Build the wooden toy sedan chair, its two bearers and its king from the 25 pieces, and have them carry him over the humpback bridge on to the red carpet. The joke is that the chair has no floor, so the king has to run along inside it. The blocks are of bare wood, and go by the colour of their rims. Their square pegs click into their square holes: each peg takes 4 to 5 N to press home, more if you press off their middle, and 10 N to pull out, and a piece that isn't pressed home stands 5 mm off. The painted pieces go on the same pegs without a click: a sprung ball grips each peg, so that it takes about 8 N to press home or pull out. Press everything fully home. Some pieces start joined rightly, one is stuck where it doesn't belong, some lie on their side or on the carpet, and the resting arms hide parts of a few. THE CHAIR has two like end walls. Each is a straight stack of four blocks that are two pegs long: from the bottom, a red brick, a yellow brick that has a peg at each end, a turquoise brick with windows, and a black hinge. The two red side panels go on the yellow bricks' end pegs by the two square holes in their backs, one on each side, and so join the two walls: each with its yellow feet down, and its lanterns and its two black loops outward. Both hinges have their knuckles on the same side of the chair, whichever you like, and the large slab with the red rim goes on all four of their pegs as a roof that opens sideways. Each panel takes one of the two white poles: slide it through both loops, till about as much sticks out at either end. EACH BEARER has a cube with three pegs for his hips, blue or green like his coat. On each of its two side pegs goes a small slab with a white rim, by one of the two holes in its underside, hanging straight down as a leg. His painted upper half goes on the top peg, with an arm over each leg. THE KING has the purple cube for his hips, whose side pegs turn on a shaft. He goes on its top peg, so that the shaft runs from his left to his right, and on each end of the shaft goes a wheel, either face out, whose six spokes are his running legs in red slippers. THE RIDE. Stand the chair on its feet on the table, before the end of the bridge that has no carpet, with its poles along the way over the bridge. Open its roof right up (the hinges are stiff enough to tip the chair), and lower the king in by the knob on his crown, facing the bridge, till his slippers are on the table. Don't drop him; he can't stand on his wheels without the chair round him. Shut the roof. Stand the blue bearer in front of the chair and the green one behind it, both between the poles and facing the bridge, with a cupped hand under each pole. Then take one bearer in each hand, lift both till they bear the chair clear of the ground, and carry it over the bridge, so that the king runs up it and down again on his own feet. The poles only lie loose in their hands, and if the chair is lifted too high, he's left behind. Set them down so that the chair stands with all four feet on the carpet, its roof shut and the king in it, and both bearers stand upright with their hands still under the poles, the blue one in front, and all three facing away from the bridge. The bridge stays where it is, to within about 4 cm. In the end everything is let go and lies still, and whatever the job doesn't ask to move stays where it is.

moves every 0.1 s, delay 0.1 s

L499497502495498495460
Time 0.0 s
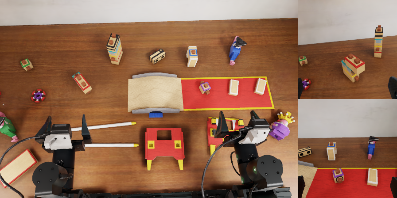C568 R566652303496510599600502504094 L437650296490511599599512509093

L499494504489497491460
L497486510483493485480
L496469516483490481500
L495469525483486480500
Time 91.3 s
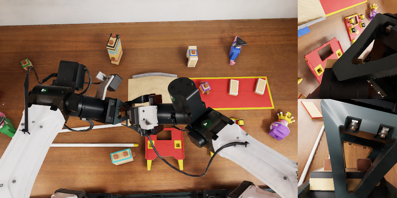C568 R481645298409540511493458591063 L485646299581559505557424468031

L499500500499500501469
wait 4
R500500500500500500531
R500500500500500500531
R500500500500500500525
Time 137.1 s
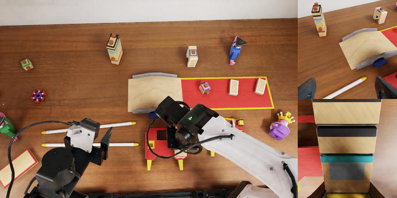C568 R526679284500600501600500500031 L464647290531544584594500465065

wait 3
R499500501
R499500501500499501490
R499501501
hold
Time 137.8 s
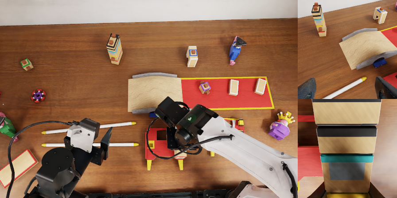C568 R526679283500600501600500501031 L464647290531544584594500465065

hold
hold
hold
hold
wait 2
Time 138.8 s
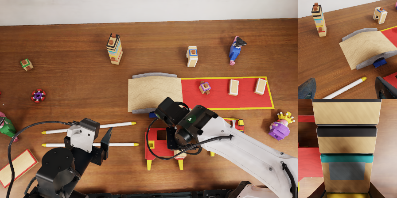C568 R526679284499600502600501502031 L464647290531544584594500465065

R500504499
R500504499
R500505499
R500506499
R500506499
R500506499
R500506499
R500506499
R500506499
R500506499
R500506499
R500506499
R500506499
R500506499
R500506499
R500506499
R500506499
R499503498
R499501497499499501490
R500503496499501501490
R502504496498503500490
R504506496498501499490
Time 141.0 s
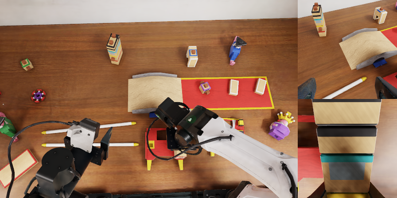C568 R526680284499600502600501502031 L464647290531544584594500465065

R504507495499500498490
R503507496499501498490
R502505499499503499490
R502505498
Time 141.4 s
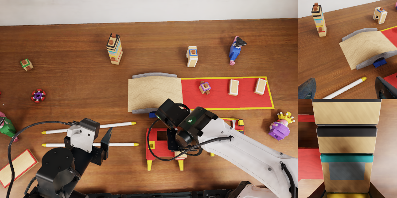C568 R526681283499600502600501502031 L464647290531544584594500465065

R502505497498501499490
R501503499499501500490
R499501502
R499501502
R499501501
R499501501
R499501501
R498501501
R499501501
R498501501
R499501501
R499501501
R498501501
R499501501
R498501501
R498501501
R501506499499501499490
R503510497498501498490
R505513495496501497490
R507516493495501496490
R510518490494501494490
R513519486493501493490
R513519486493501494490
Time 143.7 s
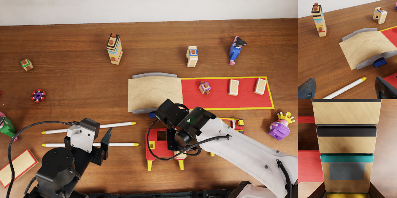C568 R526682283500600501600500502031 L464647290531544584594500465065

R513519486493501494490
R509513490495501496490
R505508494497501498490
R503505496
R502503498499501499490
R501503498
R502503498
R502503498
R502503498
R502503498
R502503498
R502503498
R502503498
R502503498
R502503498
R501503498
R502503498
R501503498
R501503498499500499520
R501503498499500499520
R502502498499500499517
R498496502
R496494503
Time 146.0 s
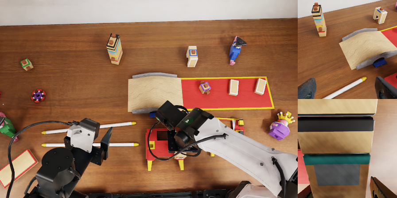C568 R527684282502600499600498502050 L464647290531544584594500465065

R496494503
R497494503
R497494503
R497494503
R496494504
R496494504
R496494503
R496494504
R496494504
R496494504
R496494503
R496494503
R496494504
R497494504
R498478507504498504500 L503495516501499499488
R499461509506497506500 L506490532502499499488
R506442519517490514500 L508494552501498499493
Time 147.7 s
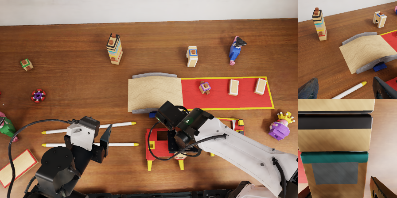C568 R528683281503600498600497502050 L465645293531541586594500466057

R511429531528483521500 L508494565501497499500
R521432529536478518500 L507497572503498498500
R527443522538475511500 L505500575504499498500
R528460512535476503500 L500512574504499499500
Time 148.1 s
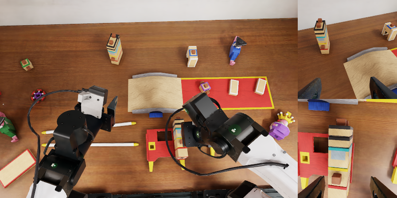C568 R533663290481594527598516514050 L467646315528539588595499470054

R527468509532479498500 L498517574505500499500
R521476505526483495500 L493530570505500500500
R516481504521486494500 L490539567504500500500
R510487503515490495500 L487548559504500501500
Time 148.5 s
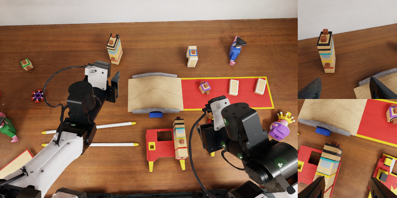C568 R541653293473581553594510534050 L466655340526532591596498473054

R507490501510492496500 L485553553504500501500
R503493500506495497500 L485551542503500501500
R501494500504496498500 L486548534502500501500
R500496500503497499500 L490535526503501501500
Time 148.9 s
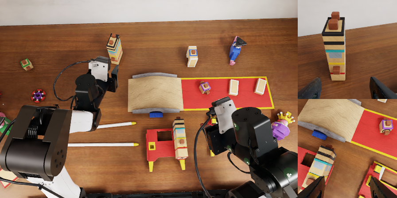C568 R543651294472577558592503540050 L461674355523529593597499476054

R500496500503498500500 L492526523503501501500
R500496500 L495514518
R500494501 L497506515
R500494501 L497500512
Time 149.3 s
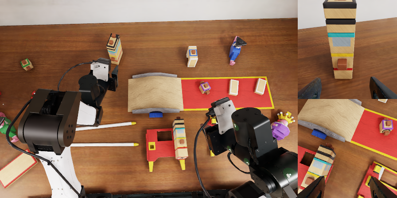C568 R543651294472577558591502541050 L460683360523528593597499476054

R500494501 L497499510
R500494501 L497500507
R500494501 L497501506
R499495500 L497501506
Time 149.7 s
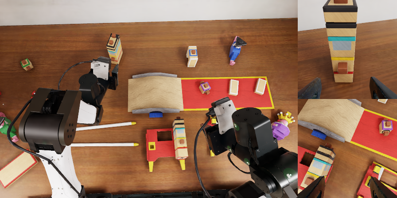C568 R544651294472576558591502541050 L460683361523527593597499476054

R499496500 L497501506
R499497500 L496501506
R499498500 L497500505
R499498500 L497500504
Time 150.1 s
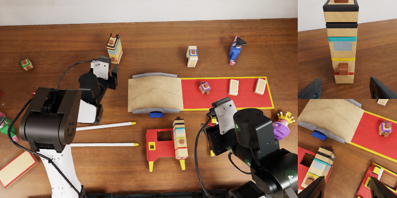C568 R544650294472576559591501542050 L460683362524527593597499476054

R499498500 L499500503
R499498500 L499500503
R499498500 L498500502
R499498500 L498500502
L498500503
L498500503
L498500503
L498500502
L498500502
L498500502
L499500502
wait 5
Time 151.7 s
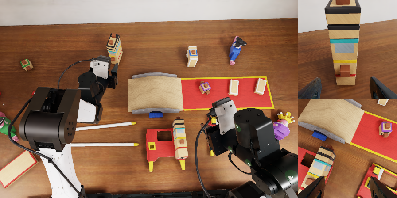C568 R544650294471575559591501542050 L460683362524526593597500475054

hold
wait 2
L502502509
L503503517
L504504516500500499500
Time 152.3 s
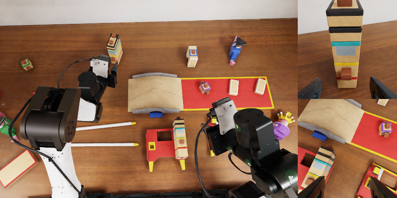C568 R544650294471575559591501542050 L459683365524525594597500475054

L505506513
L505507511
L506506511
L506505509
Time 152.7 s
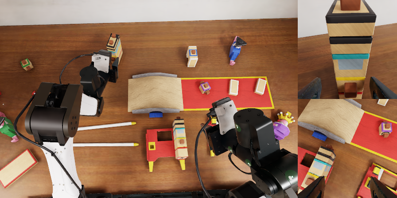C568 R544650294471575559591501542050 L460684370524524594597501475054

L506504507
L505505507
L505506507
L505505505
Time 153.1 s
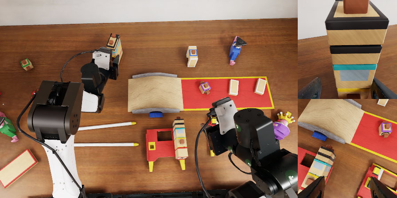C568 R544650294471575559591501542050 L460684373524524594597501475054

L505505503
L505505503
L505505502
L505505501
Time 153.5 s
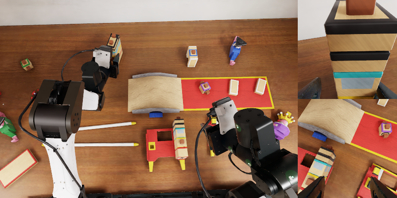C568 R544650294471575559591501542050 L460684375524524594597501475054

L505504499
L505504499
L505504499
L505503499
L505503499
L505503499
L505503499
L505503499
L504502499
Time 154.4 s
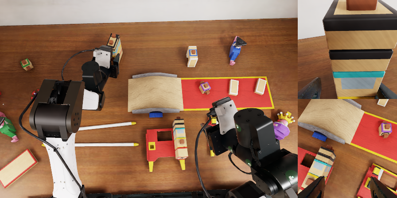C568 R544650294471575559591501542050 L460685375524525594597500475054

L503501500
hold
hold
hold
L500501500500500500460
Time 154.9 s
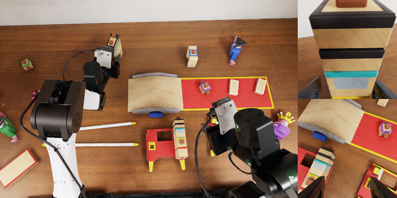C568 R544650294471575559591501542050 L461685375524525594597500475054

L501500500500500500460
L500501500500500500467
L500501500500500500469
L500501500500500500469
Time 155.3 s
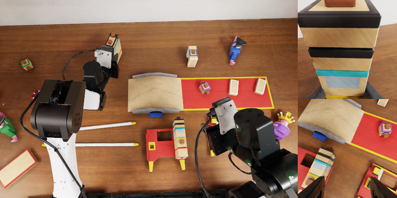C568 R544650294471575559591501542050 L461685375524525594597500475031

L500501500500500500469
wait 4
L500485500
L500469500
L501442500
L502418500
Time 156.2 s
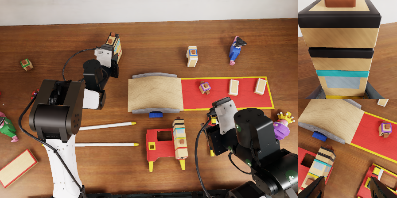C568 R544650294471575559591501542050 L461685375524530592597499475031

L518414497499502496490
L533418494496504493490
L549438485490506490490
L556456476484506488490
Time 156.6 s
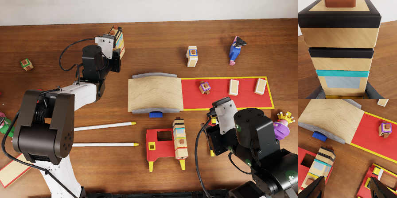C568 R544650294471575559591501542050 L468673372527545585596493473031

L556469465480504489490
L554470459478503489490
L550466452478501490490
L546463449479500491490
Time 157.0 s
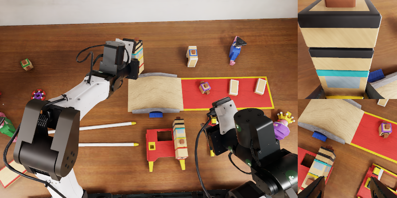C568 R544650294471575559591501542050 L486675357534570562594478473031

L544466438476500493490
L543475429473500495490
L532469431476497497490
L524461434479496499490
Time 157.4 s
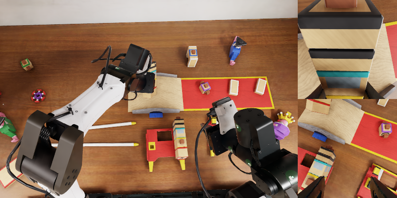C568 R544650294471575559591501542050 L498675333532590531594472483031

L517458432480495501490
L513458431480495503490
L506462422477495507490
L502460429480494508490
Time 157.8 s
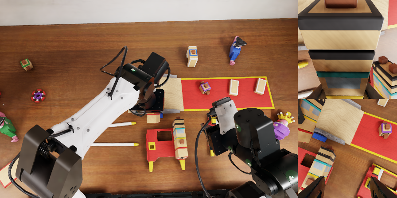C568 R544650294471575559591501542050 L502669307520598501598480493031

L496461439483493511490
L493466444483493513490
L497491468490494508490
L502518488496495503490
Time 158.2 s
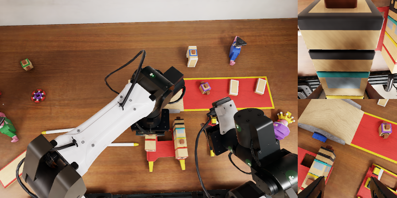C568 R544650294471575559591501542050 L499660286502597477600498499031

L500528495498496501490
L495529492496497502490
L494519491496498502490
L496511493
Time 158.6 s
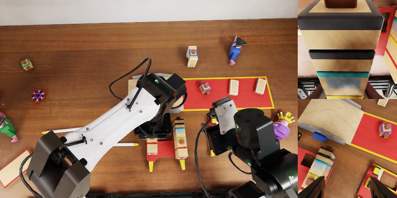C568 R544650294471575559591501542050 L500667285501597476600499502031

L496507493
L496505493
L496504493
L496503494
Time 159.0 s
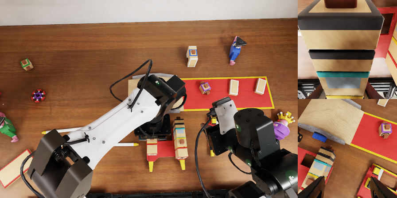C568 R544650294471575559591501542050 L500669285501597476600500502031

L497503494
L497503494
L497503494
L497503494
L497503494
L497502495
L498500496
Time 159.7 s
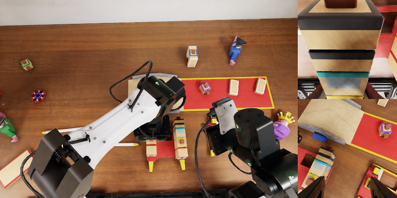C568 R544650294471575559591501542050 L500670284500597474600501503031

L499498498
L500497499
L500497499
L500497500
L500497500
L500497500
L500497500
L500497500
L500497500
L500497500
L503498498500498500490
L506499497499496501490
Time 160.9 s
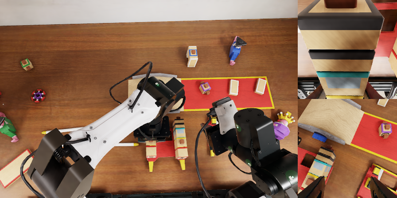C568 R543650294471575559591501542050 L500670283500596473600501503031

L506502497500496501490
L506506499
L504506499
L501508498
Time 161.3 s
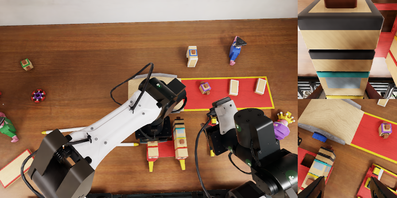C568 R543650294471575559591501542050 L501670283501597474600501507031

L500509497
L500509497
L500509498
L500509498
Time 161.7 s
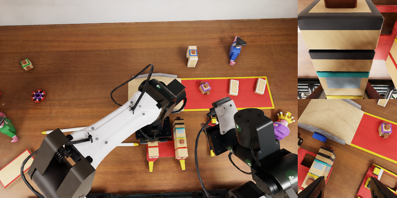C568 R543650294471575559591501542050 L501672283502597474600500507031

L500508498
L500507497
L500507497
L500506498
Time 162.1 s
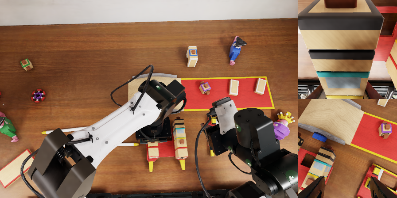C568 R543650294471575559591501542050 L501673283502597474600500507031

L500506498
L500506498
L500506498
L500506498
L500506498
L500506498
L500505498
L500504498
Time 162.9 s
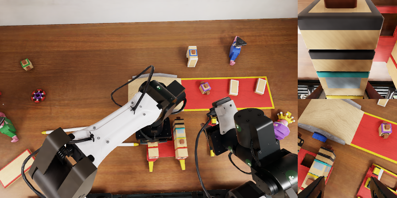C568 R543650294471575559591501542050 L501673283501596474600501507031

hold
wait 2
L500502499499501501490
L500504499
L500505499
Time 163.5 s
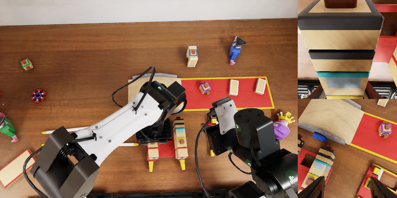C568 R543650294471575559591501542050 L501674282500596473600502507031

L500504500
L500502500
hold
hold
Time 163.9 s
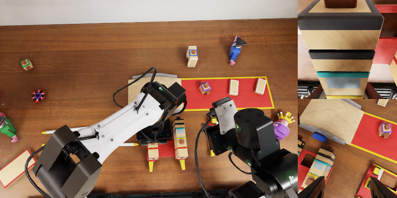C568 R543650294471575559591501542050 L501675282500596472600502507031

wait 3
L499501500499501501490
L499502500
L500502501
hold
hold
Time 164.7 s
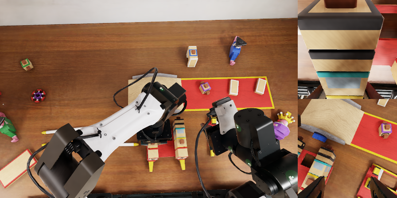C568 R543650294471575559591501542050 L501676282499596472600503507031

hold
hold
hold
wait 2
L501500501501501500490
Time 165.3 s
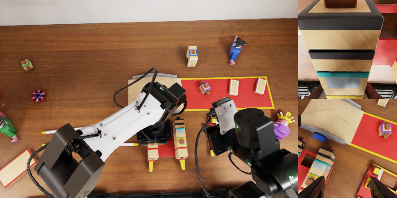C568 R543650294471575559591501542050 L501676282499596472600503506031

L501500502
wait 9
L500499501502500499490
hold
L499499500
L498499499
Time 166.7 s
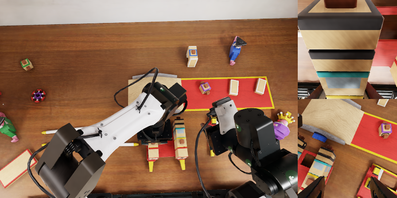C568 R543650294471575559591501542050 L501677283499596472600503505031

L498499499
L498499499
L498499499
L498499499
L498499498
L498499498
L498499498
L498499498
L498499498
L498499498
L498499498
L498499498
L498499498
hold
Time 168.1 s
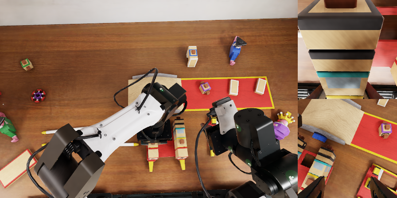C568 R543650294471575559591501542050 L501677282499596473600503505031

L500498501
L500498501
L501498501
L500499501
hold
L500500501
hold
L500501501
hold
L500501500
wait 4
L499508501500500501490
L497515501500500502490
